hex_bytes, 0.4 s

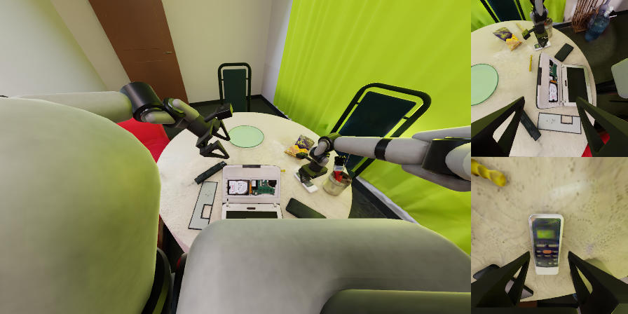R 367 569 396, 0 100 0, 93 0 37, 66. L -34 293 337, 68 73 0, 0 0 -100, 89. Base. Camera 602, -1 71 70, 100 1 0

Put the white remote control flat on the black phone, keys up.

80A7D989B81380C7F9BA4800800800800800800000800800800
